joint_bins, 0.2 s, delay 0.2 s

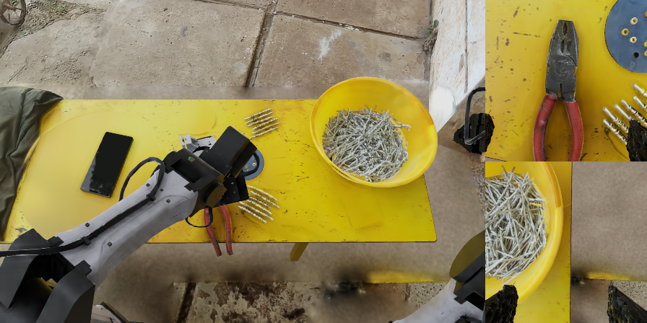R joints -32 113 108 -71 -23 -32, 400 -400 171, 40 22 -89, 8 -98 -21, 62. L joints -33 90 61 -47 -13 -50, 289 84 79, 32 5 -95, 30 -95 5, 90. Camera 1 1 854, 42 3 -91, 8 -100 0

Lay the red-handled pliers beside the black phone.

128 128 128 128 128 128 169 128 127 127 129 127 128 245
